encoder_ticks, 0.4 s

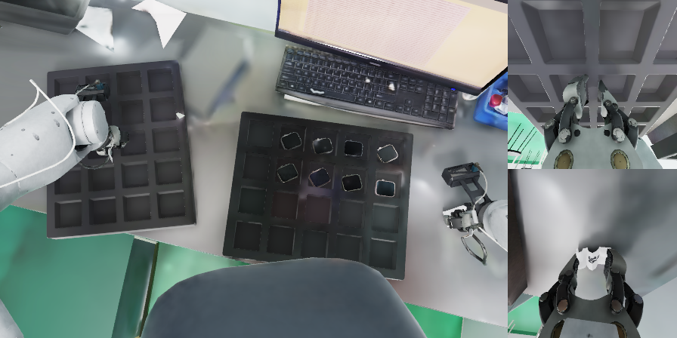R joints -32 3 0 -103 -6 5 39, 281 -479 12, 18 3 -98, 16 -99 0, 48. L joints -14 -60 54 -68 -49 16 -33, 513 308 38, 17 0 -99, 4 -100 0, 17. Camera 191 4 994, 24 -2 -97, -7 -100 0
1682,2078,2052,879,1976,2103,2497,48,1887,1368,2662,1275,1488,2228,1676,17

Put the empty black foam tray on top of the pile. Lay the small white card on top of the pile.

1682,2078,2051,876,1976,2113,2503,36,1887,1368,2662,1275,1488,2228,1676,0
